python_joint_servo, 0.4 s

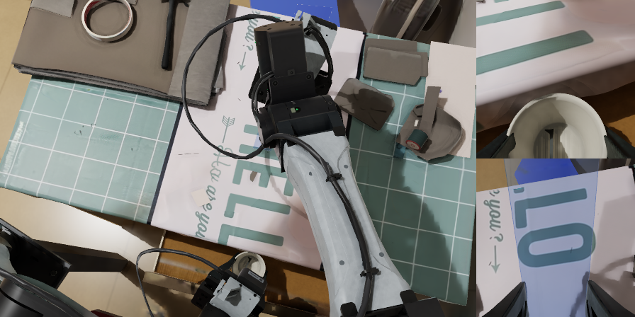R joints 43 135 112 -30 14 28, 463 66 90, 58 22 -78, 22 -97 -11, 42. L joints -85 131 61 -11 -62 -78, 179 -32 -30, 89 0 -46, -1 -100 -3, 51. Camera 163 -23 767, 20 12 -97, 52 -85 0
right.servo_j([0.747, 2.352, 1.947, -0.532, 0.240, 0.485])
right.gripper.move(0.042)
left.servo_j([-1.485, 2.292, 1.062, -0.187, -1.080, -1.361])
left.gripper.move(0.051)

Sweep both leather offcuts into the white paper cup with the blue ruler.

right.servo_j([0.756, 2.401, 1.984, -0.552, 0.278, 0.514])
right.gripper.move(0.030)
left.servo_j([-1.530, 2.235, 0.961, -0.151, -1.084, -1.398])
left.gripper.move(0.050)
